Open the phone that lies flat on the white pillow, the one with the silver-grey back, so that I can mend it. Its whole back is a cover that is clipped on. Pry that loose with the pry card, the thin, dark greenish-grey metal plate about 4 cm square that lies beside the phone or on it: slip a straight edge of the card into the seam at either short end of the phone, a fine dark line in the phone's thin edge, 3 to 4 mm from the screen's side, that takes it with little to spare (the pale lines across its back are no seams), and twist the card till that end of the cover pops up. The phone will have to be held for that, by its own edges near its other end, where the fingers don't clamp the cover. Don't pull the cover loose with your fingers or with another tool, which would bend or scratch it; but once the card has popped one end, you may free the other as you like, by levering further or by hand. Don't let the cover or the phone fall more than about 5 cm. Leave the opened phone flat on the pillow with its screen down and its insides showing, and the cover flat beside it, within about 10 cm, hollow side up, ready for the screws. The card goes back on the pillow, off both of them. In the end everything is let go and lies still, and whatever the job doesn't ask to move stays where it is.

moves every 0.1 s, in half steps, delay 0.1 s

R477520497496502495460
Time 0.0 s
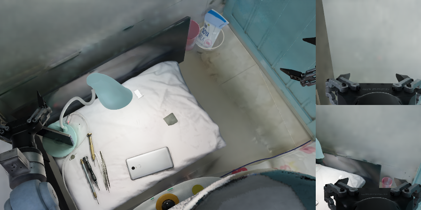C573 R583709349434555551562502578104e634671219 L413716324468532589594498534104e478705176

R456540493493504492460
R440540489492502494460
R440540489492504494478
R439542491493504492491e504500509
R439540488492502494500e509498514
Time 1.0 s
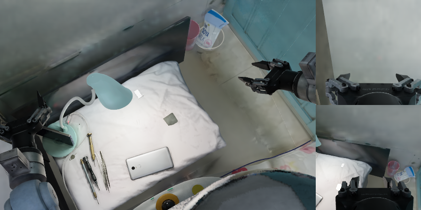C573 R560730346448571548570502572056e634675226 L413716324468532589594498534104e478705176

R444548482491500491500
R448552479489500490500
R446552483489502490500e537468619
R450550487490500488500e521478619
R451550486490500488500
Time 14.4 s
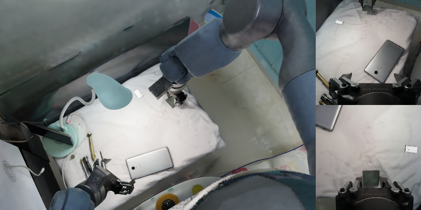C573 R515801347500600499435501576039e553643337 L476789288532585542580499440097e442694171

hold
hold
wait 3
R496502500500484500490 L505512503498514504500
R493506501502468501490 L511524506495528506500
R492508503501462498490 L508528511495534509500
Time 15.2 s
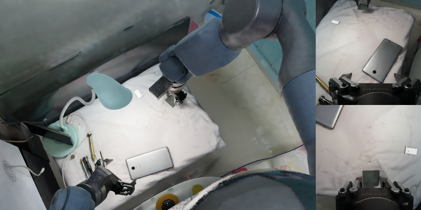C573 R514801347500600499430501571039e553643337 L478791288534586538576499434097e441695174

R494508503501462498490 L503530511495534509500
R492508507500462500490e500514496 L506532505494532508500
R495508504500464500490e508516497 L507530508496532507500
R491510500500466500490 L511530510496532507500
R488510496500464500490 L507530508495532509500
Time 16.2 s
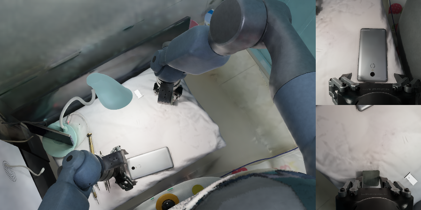C573 R510804349501600500401501516039e548647334 L483806290537592512532500405097e434697201

R501510498498476499490e508516497 L499516502
R501510498500482500490e517518498 L496512503
R500512496499488502490 L496510503
R498514490497486501490 L500510504
R499514493498484499490 L500510504
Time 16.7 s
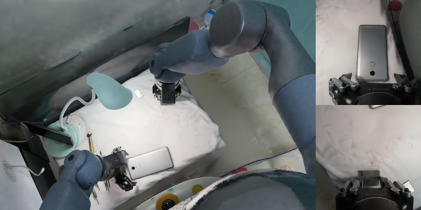C573 R509806349500600500400500497039e548649333 L483809290537592511531499405097e435698203

R503514495501484498490e509520496 L498510504
R502510496500492500490e514516499 L496506503
R499506493
R499502497 L498498504
R498502495 L498498504
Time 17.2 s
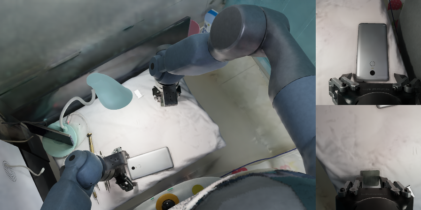C573 R509808348501600500401501489039e548652333 L483811290537592511531499405097e436698203

R498502495
R500502496
R500502496
hold
hold
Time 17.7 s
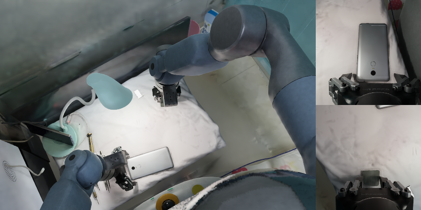C573 R509809348501600500401501489039e548652333 L483811291537592512531499405097e436698203

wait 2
L500500500500502500460
L500500500500502500460
L500500500497500501469
L498502499499500502479
L498502499500500500479
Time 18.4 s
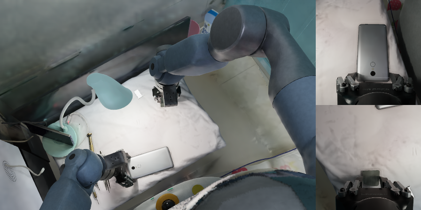C573 R509809348501600500401501489039e548652333 L483810291537592511530499405077e436698204

L499504497500500500479
hold
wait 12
L511488510502484496490
L523474521505468491490
L537474524507464488490
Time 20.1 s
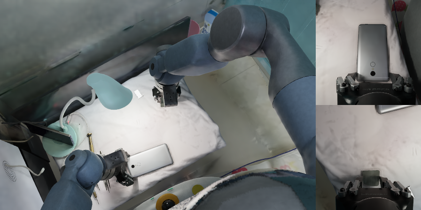C573 R509809348501600500401501489039e548652333 L483809293537592515538500407077e437699202

L539482525506462489490
L542488524506462489490
L544488523506464489490
L542490522505462491490
L544488523505462491490
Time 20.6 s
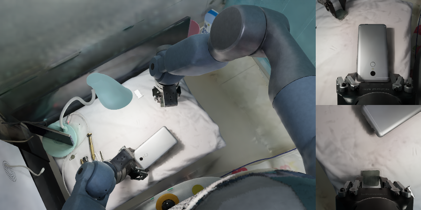C573 R509809348501600500401501489039e548652333 L490807299535588533567501426077e448703193

L546490520505462491490
L544492519504460493490
Re500500500 L531494510501478494490e548508487
Re500500500 L520494501500494496490e504500500
Re500500500 L500496504e478498507
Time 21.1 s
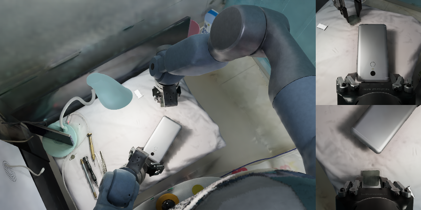C573 R509809348501600500401501489039e548652333 L498806302528586544585500447077e463706187

Re500500500 L504494505e475496509
Re500500500 L505494507e476496512
L519494512501486498490
Re500500500 L518496509501484498490e520504501
Re500500500 L523498499498494495490e495500504
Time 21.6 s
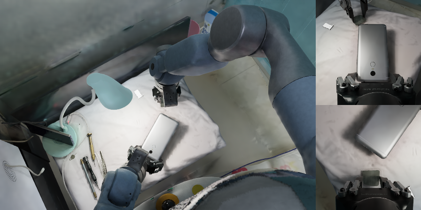C573 R509809348501600500401501489039e548652333 L498805304525585546588500452077e460706188

Re500500500 Le472496510
Re500500500 Le468496513
Re500500500 Le469496511
Re500500500 Le471494512
Re500500500 Le471494512
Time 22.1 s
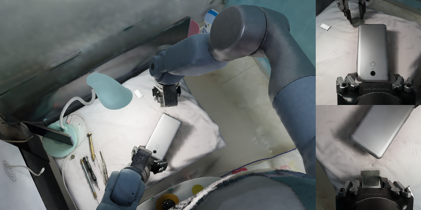C573 R509809348501600500401501489039e548652333 L500805304525585546588499453077e458705189

L513502505500484500490
Re500500500 L513502505500484500490e514504503
Re500500500 L523502494497494496490e491500509
Re500500500 L500502496e470494514
Re500500500 L495500502e467494515
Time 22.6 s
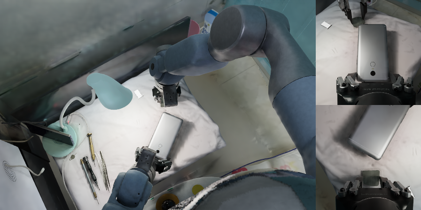C573 R509809348501600500401501489039e548652333 L502805305522585547591498460077e458706190

Re500500500 Le469494515
Re500500500 Le470494514
L516504504500482500490
Re500500500 L516504504500482500490e515506506
Re500500500 L524504492497494496490e489498512
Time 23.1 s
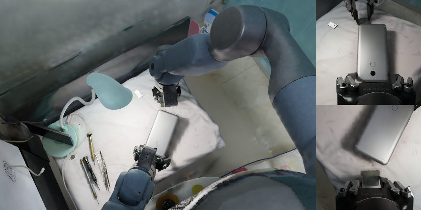C573 R509809348501600500401501489039e548652333 L503805306518585549594500465077e455705192

Re500500500 L496504495e468494517
Re500500500 L493500501e469494520
Re500500500 Le470494518
Re500500500 Le472494519
Re500500500 Le472492519
